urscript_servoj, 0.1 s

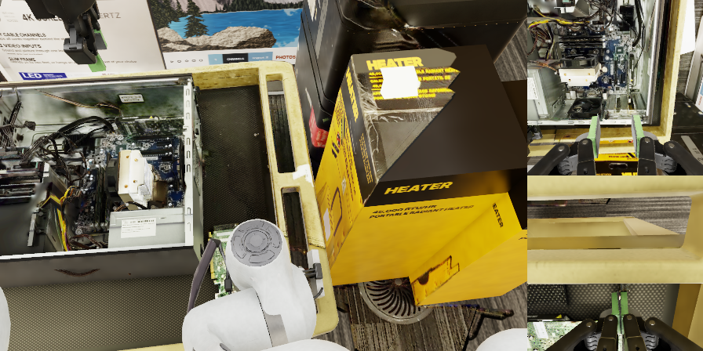R joints -62 -29 123 -146 57 151 101, 265 26 18, 0 -1 -100, -100 -2 0, 3. L joints 18 12 -26 -94 5 104 -96, 615 250 350, -2 0 -100, 100 -4 -2, 39. Camera 77 39 957, 43 -5 -90, -11 -99 0
servoj([-1.0822, -0.5089, 2.1452, -2.5500, 1.0031, 2.6268, 1.7547]) # right
rq_move(246) # right
servoj([0.3210, 0.2124, -0.4597, -1.6365, 0.0871, 1.8114, -1.6698]) # left
rq_move(141) # left

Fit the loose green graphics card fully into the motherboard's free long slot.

servoj([-0.8386, -0.4066, 1.8589, -2.6214, 0.8167, 2.5931, 1.8732]) # right
rq_move(254) # right
